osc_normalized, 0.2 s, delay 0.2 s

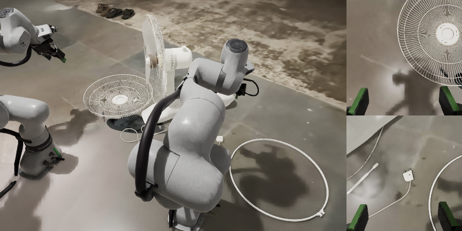R 344 -457 367, 43 2 -90, -2 -100 -3, 90. L 348 452 383, 48 1 -88, 2 -100 0, 90. Camera -518 -479 1008, 70 22 -68, 31 -95 0

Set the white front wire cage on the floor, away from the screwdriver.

[-0.074, -0.255, -0.150, 0.023, 0.051, -0.104, -1.00, 0.071, 0.018, -0.231, -0.133, 0.069, 0.066, -0.84]
